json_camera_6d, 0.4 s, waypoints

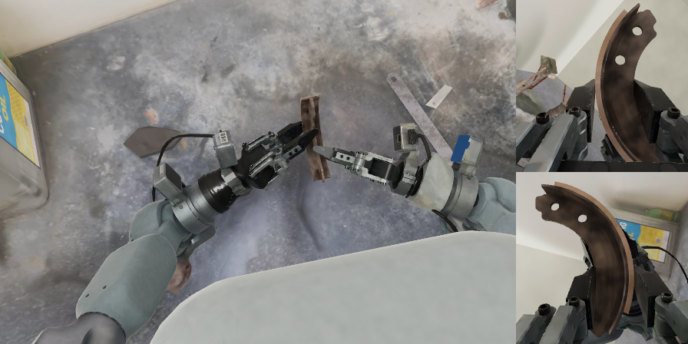R 93 -34 1028, -95 -30 -7, -6 -4 100, 31. L 78 -66 1017, 80 -55 -24, 15 57 -81, 31. Camera 1212, 0 -25 -97
{"right": {"position": [0.093, -0.034, 1.028], "rotation": [0.304, -0.952, -0.025, -0.055, -0.044, 0.998], "gripper": 0.031}, "left": {"position": [0.078, -0.066, 1.017], "rotation": [-0.578, -0.614, -0.538, 0.147, 0.570, -0.809], "gripper": 0.031}}

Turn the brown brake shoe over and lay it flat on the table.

{"right": {"position": [0.092, -0.033, 1.029], "rotation": [0.304, -0.952, -0.025, -0.055, -0.044, 0.998], "gripper": 0.000}, "left": {"position": [0.078, -0.065, 1.016], "rotation": [-0.580, -0.615, -0.534, 0.134, 0.574, -0.808], "gripper": 0.058}}
